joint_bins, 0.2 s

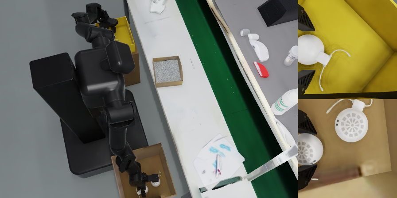R joints 11 -23 4 -28 -24 10 5, 27 -532 -381, 5 -22 -97, -19 -96 21, 65. L joints 29 48 28 -43 -16 -23 -59, 91 649 -169, 15 -15 -98, -72 -70 0, 83. Camera 14 -705 1721, 11 37 -92, 96 -28 0

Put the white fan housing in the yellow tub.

139 125 126 106 124 138 124 95 154 124 147 94 136 140 119 197
